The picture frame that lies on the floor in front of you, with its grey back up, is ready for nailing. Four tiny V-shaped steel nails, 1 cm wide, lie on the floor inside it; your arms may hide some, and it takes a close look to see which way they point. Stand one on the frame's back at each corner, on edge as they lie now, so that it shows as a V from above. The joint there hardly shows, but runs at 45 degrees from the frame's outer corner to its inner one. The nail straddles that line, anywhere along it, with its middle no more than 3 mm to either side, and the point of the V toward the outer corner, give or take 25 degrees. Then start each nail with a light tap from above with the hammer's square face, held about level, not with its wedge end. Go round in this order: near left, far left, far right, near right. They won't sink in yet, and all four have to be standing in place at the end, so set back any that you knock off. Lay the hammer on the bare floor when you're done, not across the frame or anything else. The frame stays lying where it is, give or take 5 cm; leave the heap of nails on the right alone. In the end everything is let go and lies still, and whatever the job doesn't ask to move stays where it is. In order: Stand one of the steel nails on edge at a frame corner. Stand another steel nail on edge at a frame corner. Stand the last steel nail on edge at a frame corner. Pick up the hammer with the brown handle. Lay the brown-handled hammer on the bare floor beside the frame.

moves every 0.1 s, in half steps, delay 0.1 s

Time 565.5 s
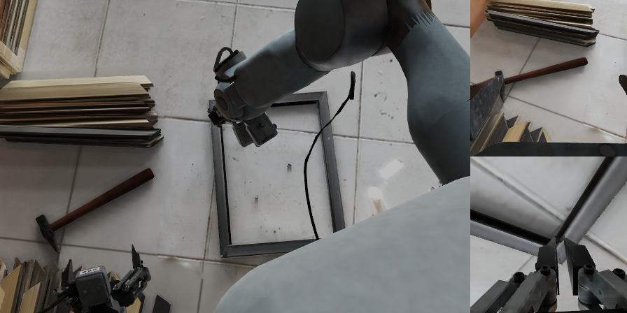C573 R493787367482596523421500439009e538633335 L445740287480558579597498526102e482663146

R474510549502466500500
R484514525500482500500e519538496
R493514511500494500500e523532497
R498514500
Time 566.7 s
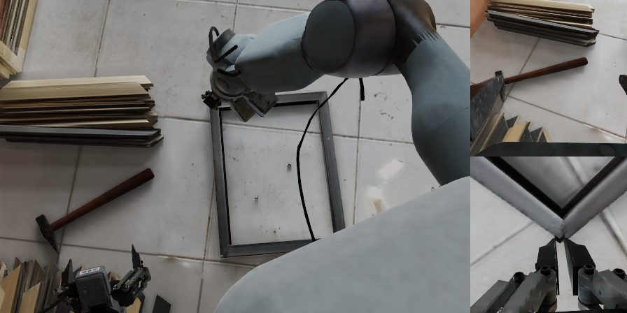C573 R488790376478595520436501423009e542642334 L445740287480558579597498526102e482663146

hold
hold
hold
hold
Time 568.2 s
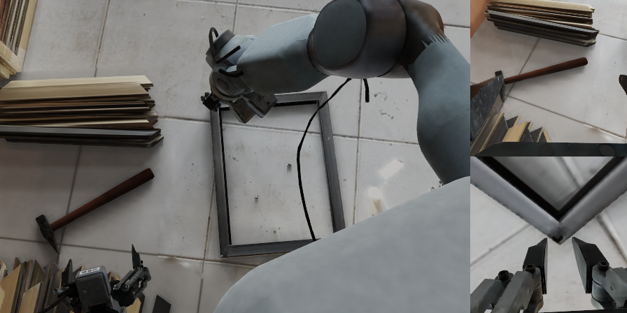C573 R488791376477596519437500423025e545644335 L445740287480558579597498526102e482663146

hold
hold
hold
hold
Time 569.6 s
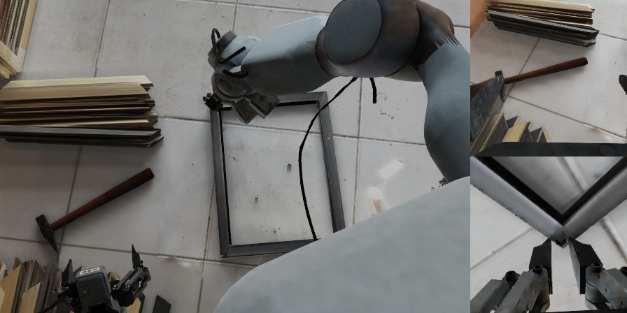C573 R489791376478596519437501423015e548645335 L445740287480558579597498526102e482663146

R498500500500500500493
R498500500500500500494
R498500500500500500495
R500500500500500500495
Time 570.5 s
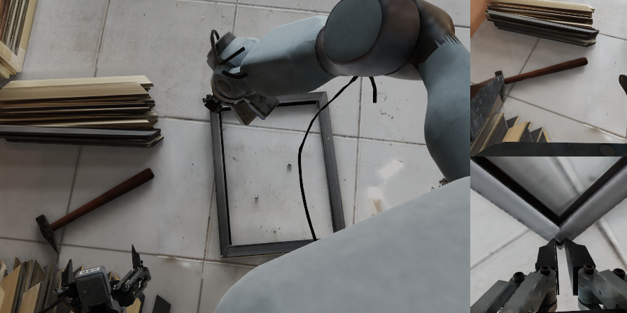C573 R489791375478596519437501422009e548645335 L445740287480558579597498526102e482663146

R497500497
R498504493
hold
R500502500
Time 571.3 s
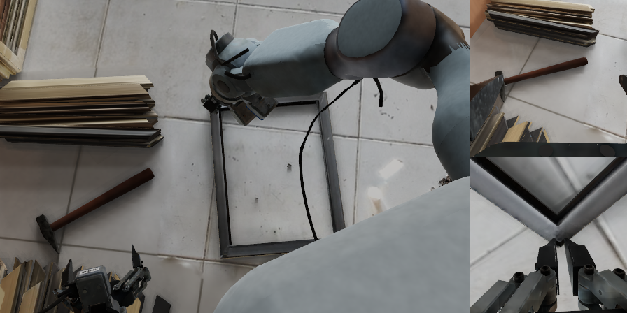C573 R488791374478596519437501422009e552648335 L445740287480558579597498526102e482663146

R503500505
hold
hold
hold
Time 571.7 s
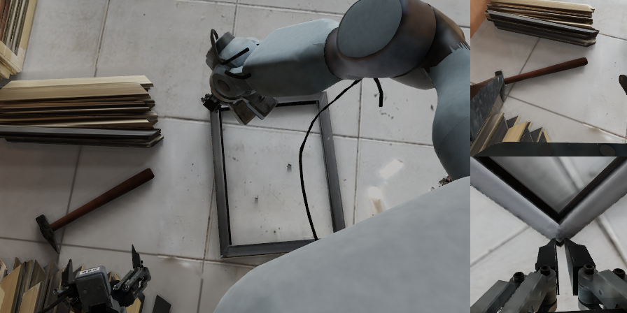C573 R488791375478596519437501422009e552648335 L445740287480558579597498526102e482663146

hold
hold
R500500500500500500514
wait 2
R500500500500500500492
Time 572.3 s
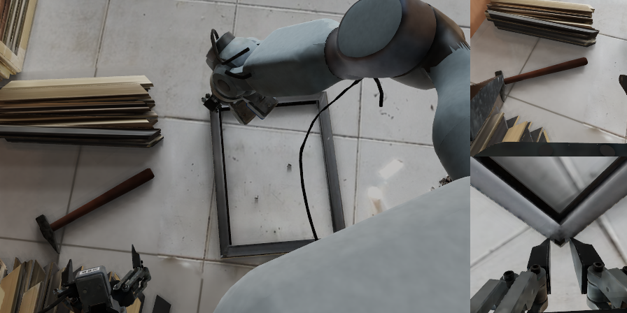C573 R488791375478596519437501423020e552648335 L445740287480558579597498526102e482663146

R500500500500500500490
R500500500500500500492
hold
hold
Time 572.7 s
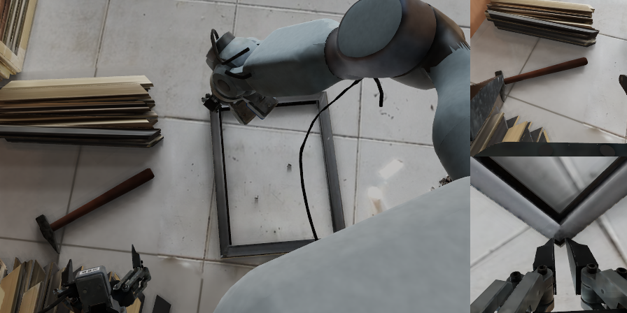C573 R488791375478596519437501423012e552648335 L445740287480558579597498526102e482663146

hold
hold
R500500500500500500514
R500500500500500500514
R500500500500500500510
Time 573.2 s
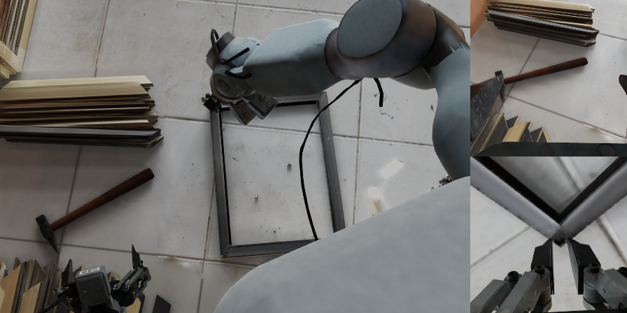C573 R488791375478596519437501423019e552648335 L445740287480558579597498526102e482663146

hold
hold
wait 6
R500494500
R500488500
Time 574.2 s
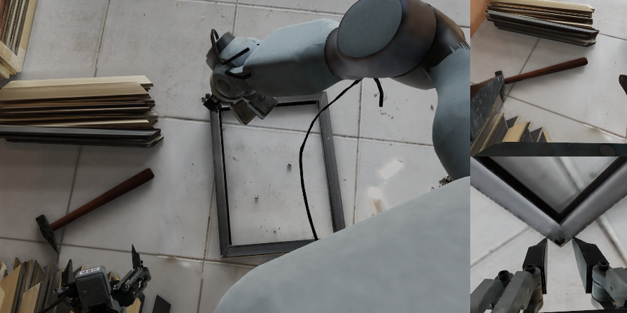C573 R488791375478596519437501423025e553648335 L445740287480558579597498526102e482663146

R500482500
R500478500500502500500
R518484484497510497500e536496511
R532492469495516497500e547502509
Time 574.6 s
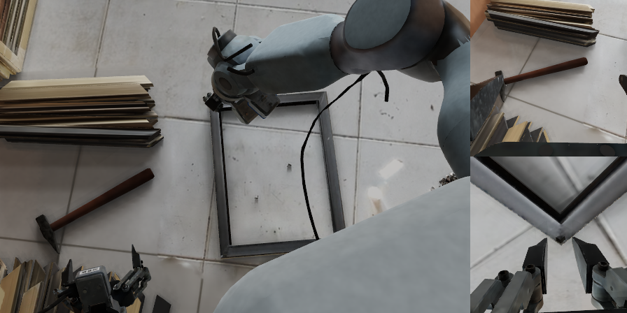C573 R490788374479596519435501424025e555646337 L445740287480558579597498526102e482663146

R552502445491526496500
R567506426488530491500
R580506414486534490500
R583504411485538492500
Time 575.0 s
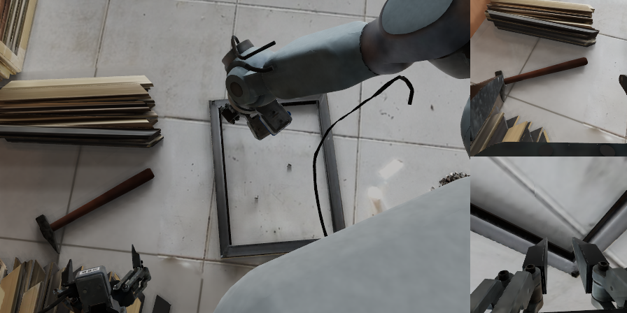C573 R503788365489598517421502438025e567646338 L445740287480558579597498526102e482663146

R588506410483538492500e580512494
R583504413483536494500e578514490
R570502424484532496500
R562502433486528497500
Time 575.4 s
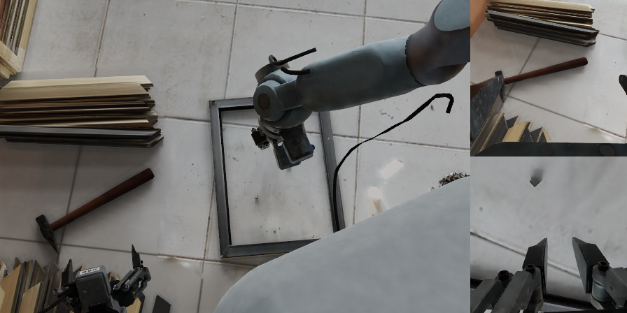C573 R521789349498600508407501462025e581647338 L445740287480558579597498526102e482663146

R540500454490518498500
R528500470494512499500
R509498488498506501500
R503500495
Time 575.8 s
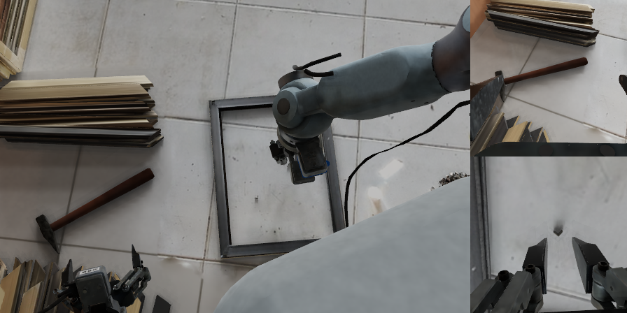C573 R529790341500600502403500474025e588648336 L445740287480558579597498526102e482663146

hold
hold
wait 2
R498506500500498500500
R498510500500494500500
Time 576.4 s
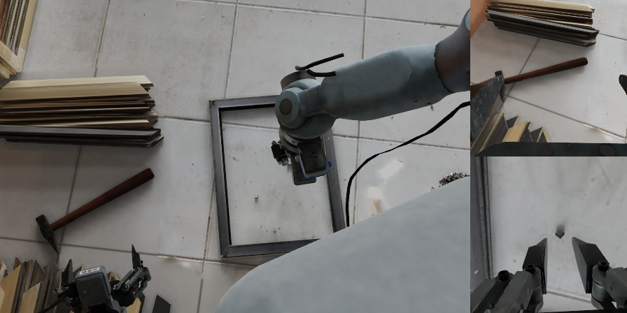C573 R530790340500600502403500475025e589647336 L445740287480558579597498526102e482663146

R500518500500494498500
R504524501500494498500
R504522501
R505516503
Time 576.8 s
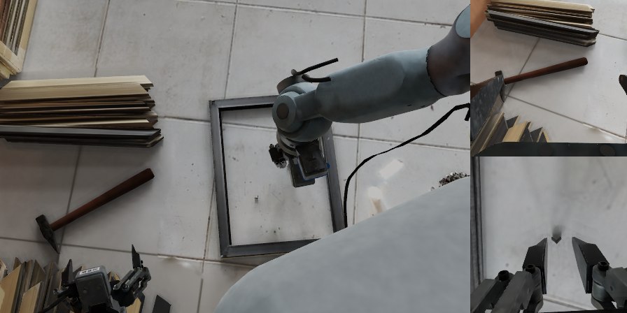C573 R529793340499600502404500471025e587649336 L445740287480558579597498526102e482663146

R503508503500500500475
R502504500500500500475
R502502500500500498485
R504502501500500498492
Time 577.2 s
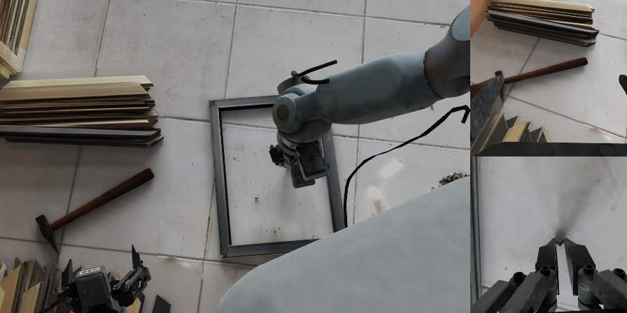C573 R529794340499600502404500471009e586650335 L445740287480558579597498526102e482663146

R504500501500500500492
R503500503500500500492
R502490500
R502480500
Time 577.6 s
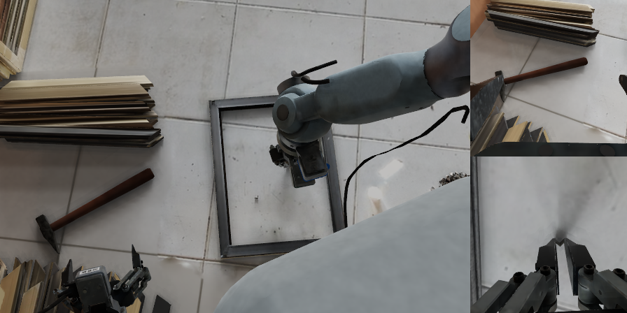C573 R529794340500600502404500470009e586650336 L445740287480558579597498526102e482663146

R500472502
R497468503
R495480503
R495490503
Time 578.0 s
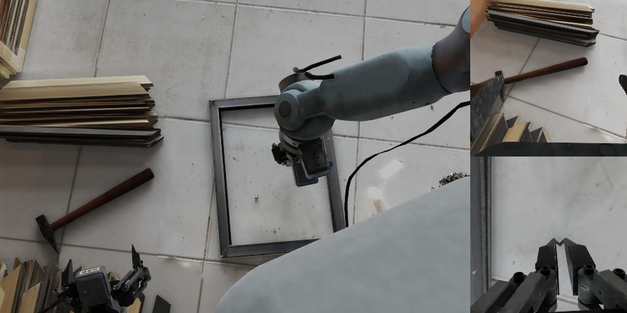C573 R530790340500600501405501470009e588648336 L445740287480558579597498526102e482663146

R497496503
R497496505
R497496505
R497496505
R497498503
hold
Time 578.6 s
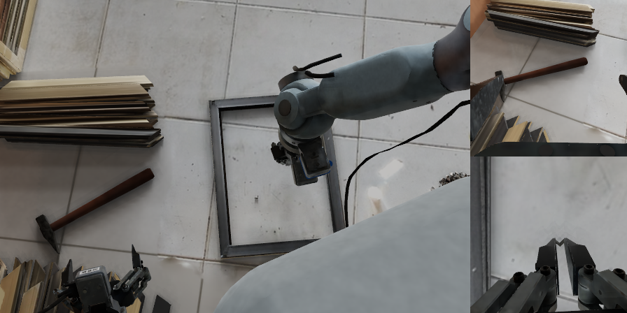C573 R529789340500600501405500470009e589647337 L445740287480558579597498526102e482663146

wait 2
R507498514500508500504
R512498526500518500500
R527498558502538500500
R537500577502552500500
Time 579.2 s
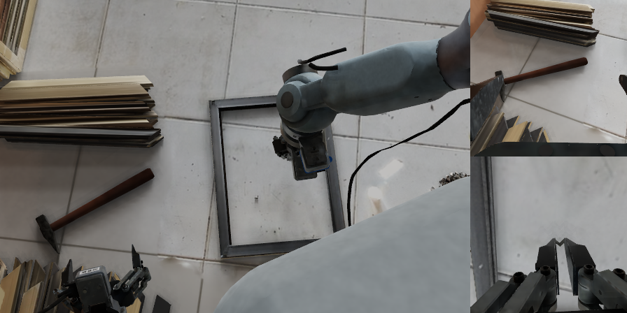C573 R531789344499600501402500480009e590647336 L445740287480558579597498526102e482663146

R552500599502564499500
R556500608500572498500
R557500613500572498500
R556502610502570499500
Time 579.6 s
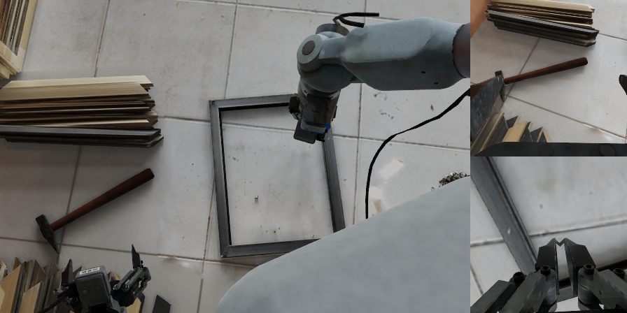C573 R538788360500600501402500521009e594647335 L445740287480558579597498526102e482663146

R548506590502558499500e499528485
R538510571500546498500e491530487
R520516536500526500500
R512518517500510500500
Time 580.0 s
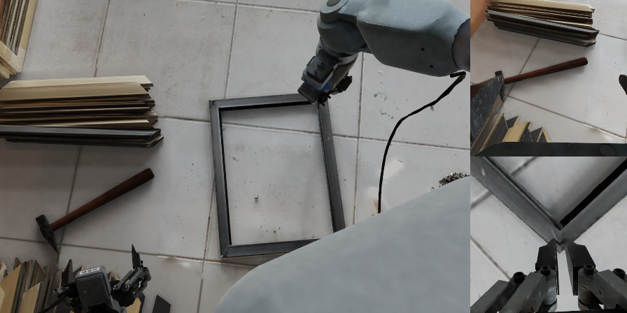C573 R547788379501600502420500561009e594652333 L445740287480558579597498526102e482663146

R506516501
R500512498
R500506498
R499506496
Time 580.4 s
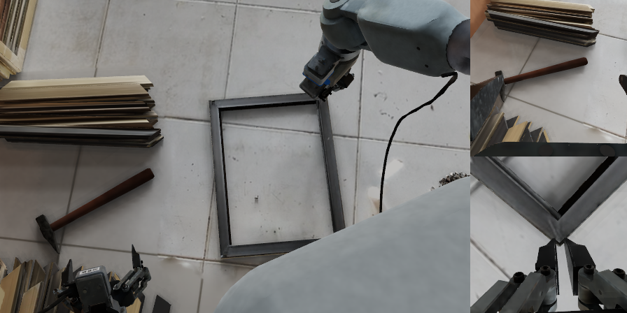C573 R548790381501600501422500563009e592654332 L445740287480558579597498526102e482663146

R499504496
R499504496
R499504496
R499504496
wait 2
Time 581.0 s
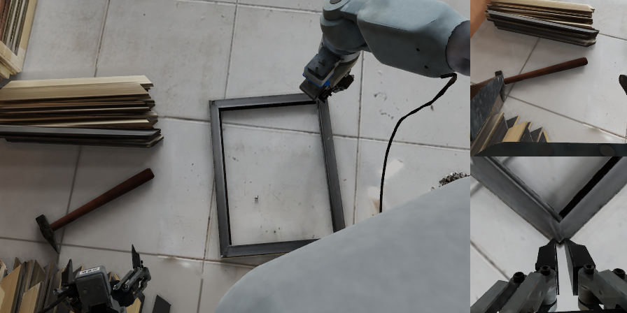C573 R548791381501600501422500563009e592654332 L445740287480558579597498526102e482663146

hold
hold
R500500500500500500514
hold
R500500500500500500514
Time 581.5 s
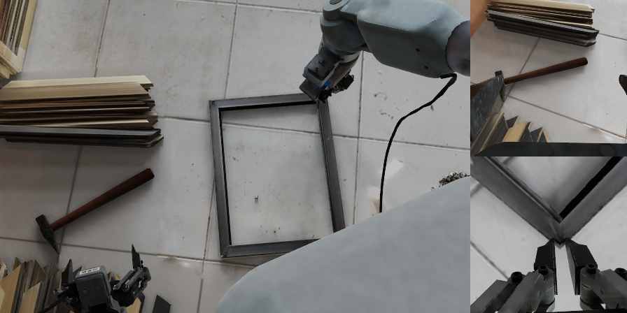C573 R548791381501600501422500563015e592654332 L445740287480558579597498526102e482663146

R500500500500500500506
hold
hold
hold
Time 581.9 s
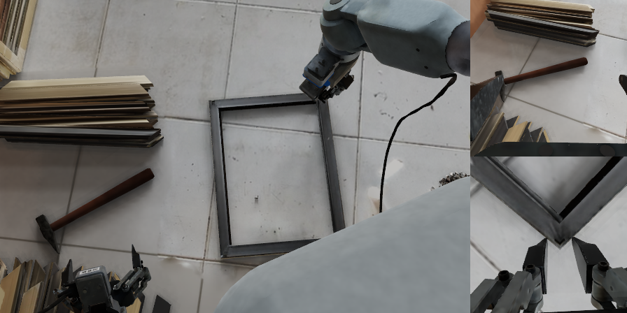C573 R548791381501600501422500563025e592654332 L445740287480558579597498526102e482663146

hold
R500494500
R500488500
R499484498
R496480499502498500500
R482486479502484500500
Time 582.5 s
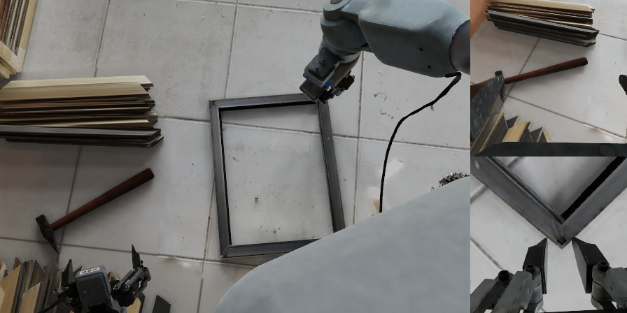C573 R548789380501600501422500563025e593653332 L445740287480558579597498526102e482663146

R474494463500472500500
R456500434500458500500
R447500419500448500500
R432500397498436500500
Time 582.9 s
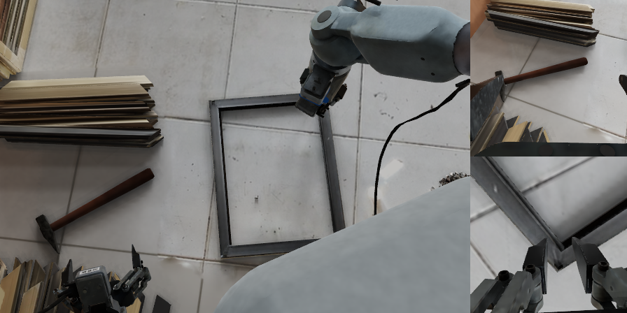C573 R542789371501600502410500543025e594651333 L445740287480558579597498526102e482663146

R428500390500430500500
R419500382498426501500
R422502378498426500500e465512502
R427502386500430500500e459516500
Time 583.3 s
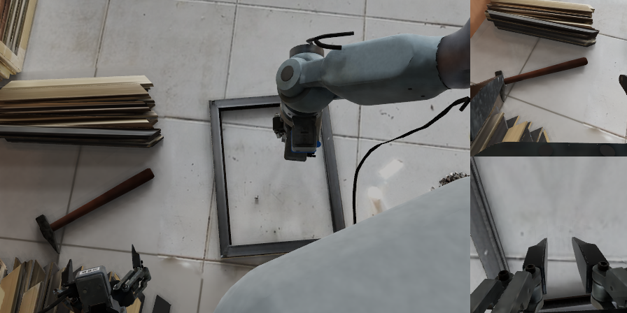C573 R528789349501600503400501494025e589651335 L445740287480558579597498526102e482663146

R433504387498436501500
R447504405498444500500
R455500423498452500500
R468498453500468500500
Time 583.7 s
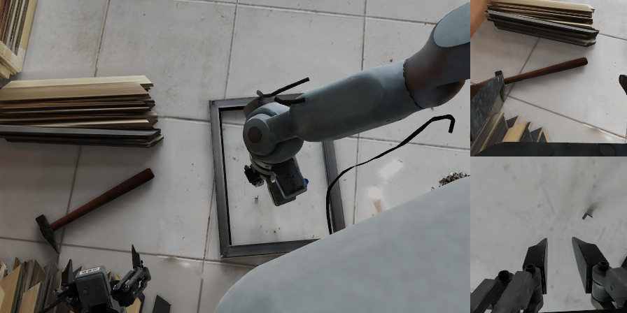C573 R515790329499600502412500452025e580653335 L445740287480558579597498526102e482663146

R480498471500480500500
R492498490502490499500
hold
R501498504
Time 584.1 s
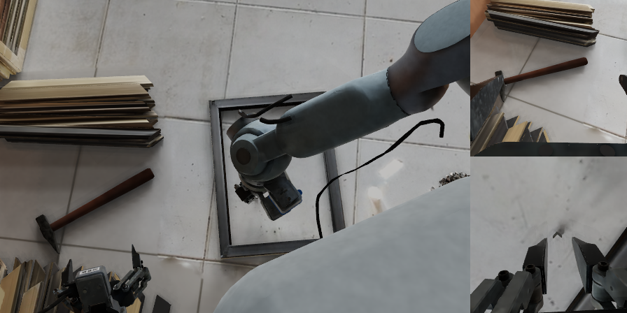C573 R512790323499600501419500441025e576654335 L445740287480558579597498526102e482663146

R502500507
R501498506
R501498504
hold
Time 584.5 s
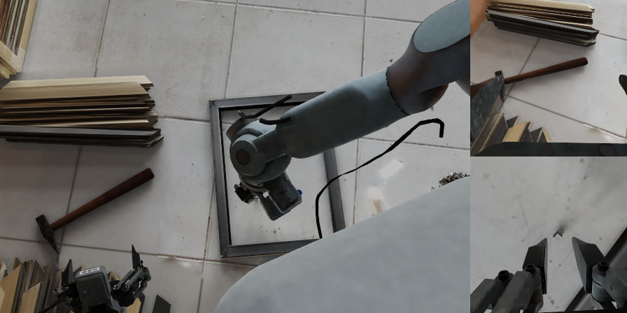C573 R512790323499600502419501441025e576654335 L445740287480558579597498526102e482663146

hold
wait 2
R500506502
R500510502498498500500
R500518502498496501500
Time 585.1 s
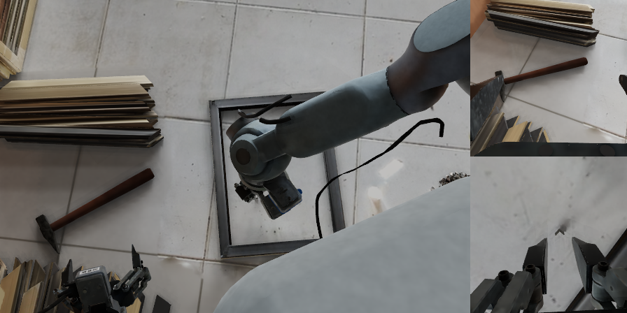C573 R512790324499600502419501441025e575654335 L445740287480558579597498526102e482663146

R500524498
R505522495
R502516492
R499510494500498500475
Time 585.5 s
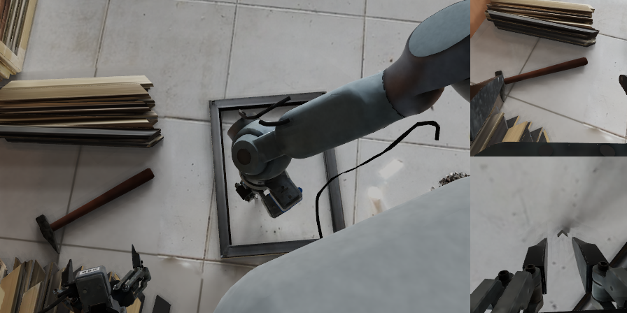C573 R512794325499600502420500440025e575655334 L445740287480558579597498526102e482663146

R499506494500498500475
R499502494498500500485
R499502494
R499502494
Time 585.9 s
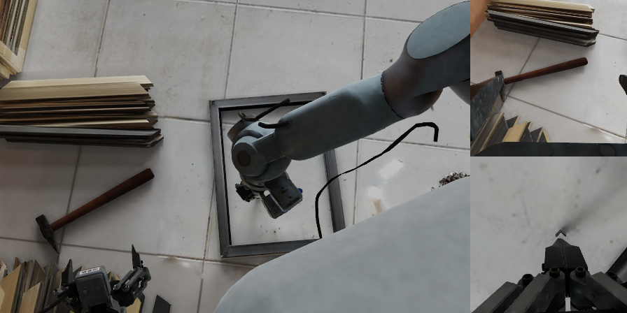C573 R512794324499600502421501439000e574655334 L445740287480558579597498526102e482663146

R499502496
R499490498
R500478498
R498470501
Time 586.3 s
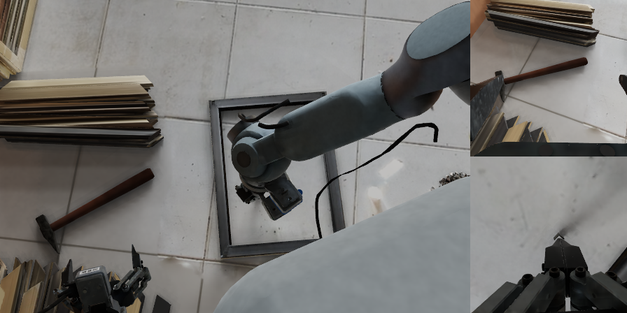C573 R512794323499600501421500439000e574655334 L445740287480558579597498526102e482663146

R497470505
R497480503
R499492504
R499496504
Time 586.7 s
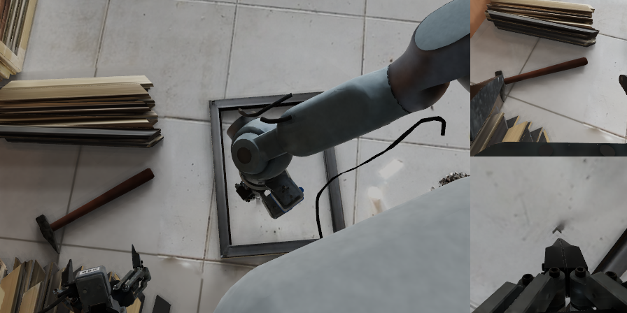C573 R512790323499600501421500439000e576653335 L445740287480558579597498526102e482663146

R499498504
R499498504
R499498504
R499498504
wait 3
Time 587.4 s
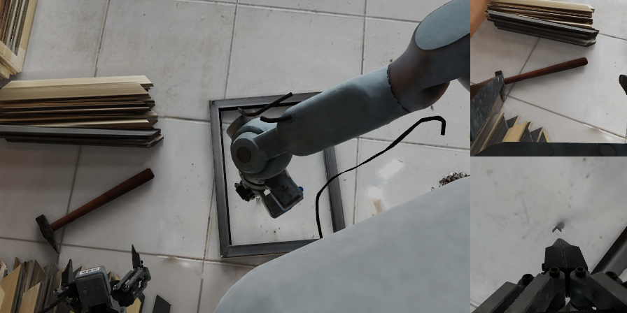C573 R512789323499600501421500439000e576653335 L445740287480558579597498526102e482663146

hold
R502500500500500500526
R502500500500500500526
R502504499500500500521
R502510499500498500505
R502520499
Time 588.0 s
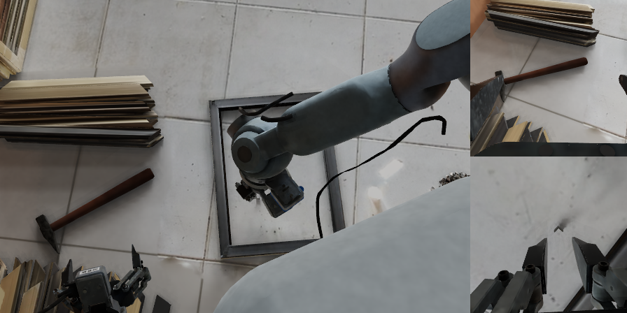C573 R512789324499600502421500439025e576653335 L445740287480558579597498526102e482663146

R503528497
R506526493
R505520495
R503512495500500500475
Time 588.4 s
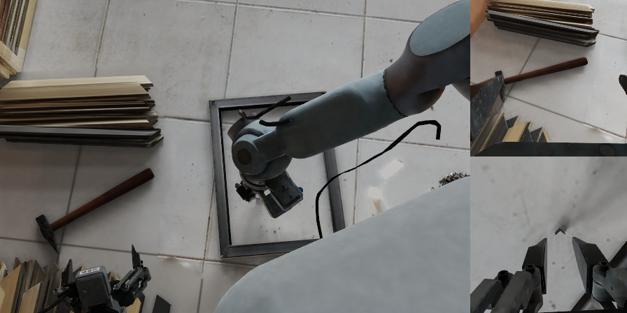C573 R512793324499600502421500439025e575655334 L445740287480558579597498526102e482663146

R503508495500500500475
R503504495500500500485
R501504496
R501504496
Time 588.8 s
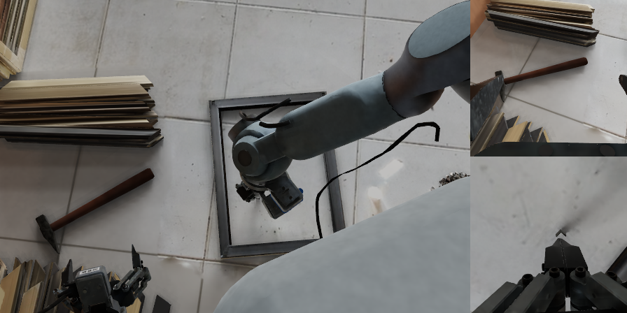C573 R512794324499600502421500439000e575655334 L445740287480558579597498526102e482663146

R503504495
R501492496
R500480498
R500472502
R497470503
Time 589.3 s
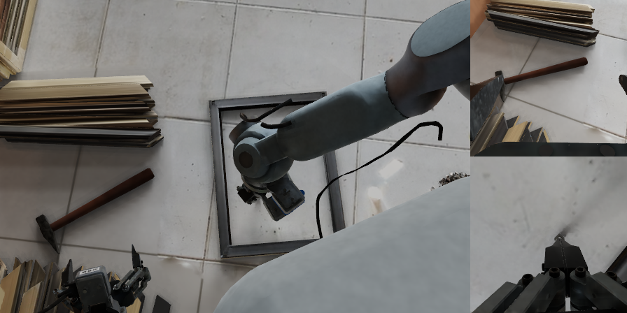C573 R513792323499600502421500439000e575654334 L445740287480558579597498526102e482663146

R495480503
R495492503
R499498504
R499498504
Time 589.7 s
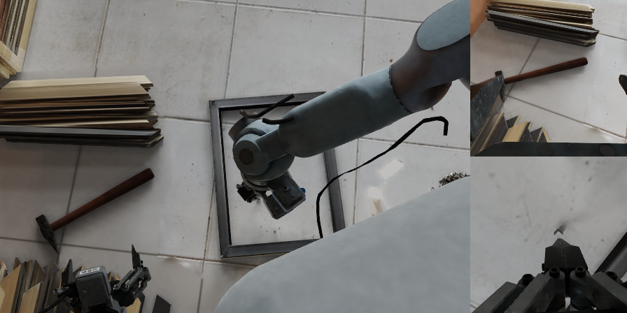C573 R513789323499600502421500439000e576653335 L445740287480558579597498526102e482663146

R499498504
R499498504
R499498504
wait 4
R500500500500500500526
R500500500500500500526
R500504498500500500520
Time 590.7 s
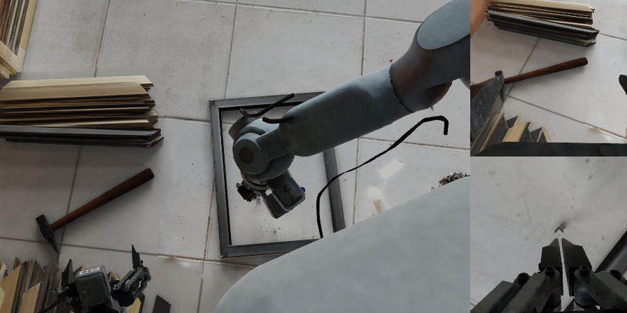C573 R512789323499600502421500439012e576653335 L445740287480558579597498526102e482663146

R500510498500502500505
R500520498
R499528494
R501524494
